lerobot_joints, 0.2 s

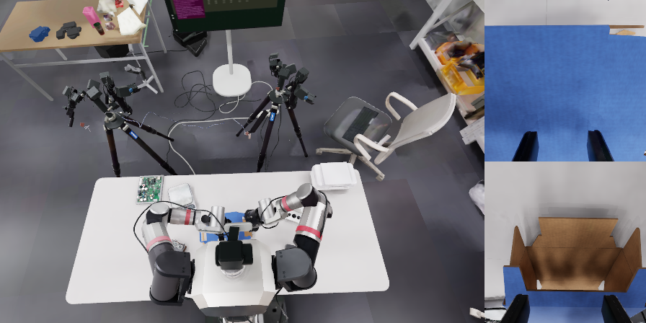R joints -92 -50 119 -109 127 -18 -83, 237 -57 122, -4 42 -91, -100 -10 0, 61. L joints -69 42 -86 -114 -132 -75 -10, 218 82 128, 1 -1 -100, -10 99 -1, 41. Camera 8 -41 1442, 42 -1 -91, -4 -100 -1
{"right_j1.pos": -91.6, "right_j2.pos": -50.0, "right_j3.pos": 118.6, "right_j4.pos": -109.3, "right_j5.pos": 126.6, "right_j6.pos": -18.4, "right_j7.pos": -83.5, "right_grip.pos": 69, "left_j1.pos": -69.2, "left_j2.pos": 41.8, "left_j3.pos": -85.7, "left_j4.pos": -114.3, "left_j5.pos": -131.8, "left_j6.pos": -74.8, "left_j7.pos": -10.1, "left_grip.pos": 47}

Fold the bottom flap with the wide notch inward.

{"right_j1.pos": -88.9, "right_j2.pos": -48.2, "right_j3.pos": 116.6, "right_j4.pos": -108.2, "right_j5.pos": 128.8, "right_j6.pos": -20.0, "right_j7.pos": -81.9, "right_grip.pos": 68, "left_j1.pos": -68.4, "left_j2.pos": 39.7, "left_j3.pos": -86.5, "left_j4.pos": -111.7, "left_j5.pos": -132.8, "left_j6.pos": -74.1, "left_j7.pos": -10.1, "left_grip.pos": 45}
